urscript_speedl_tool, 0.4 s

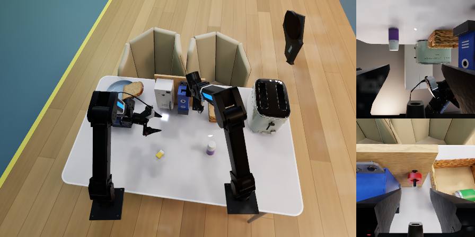R 88 886 733, 11 78 62, 99 -2 -15, 48. L -123 951 573, 91 41 0, 0 -1 100, 83. Camera 1101, -2 84 53, 100 3 0

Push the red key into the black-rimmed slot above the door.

speedl(in_tool([0.000, -0.001, 0.076, 0.00, 0.00, 0.00]), a=5) # right
rq_move(111) # right
speedl(in_tool([0.000, 0.000, 0.000, 0.00, 0.00, 0.00]), a=5) # left
rq_move(1) # left
